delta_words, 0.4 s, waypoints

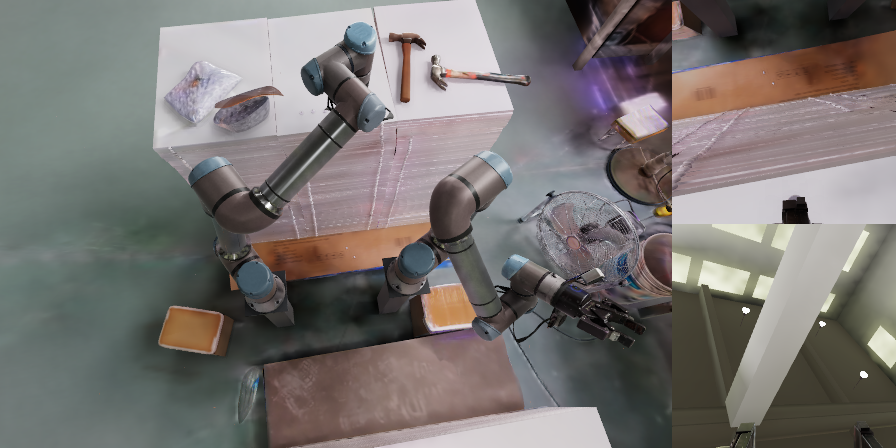R 682 892 92, 59 -47 -66, 81 38 45, 62. L 47 946 760, -3 99 10, -100 -4 4, 1. Camera 2097, 0 92 38, 100 0 0

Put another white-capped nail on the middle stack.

R right 0 tipaway 0 close 1 L left 8 down 28 away 65 tipnear 6 cw 1 tipright 1 close 1
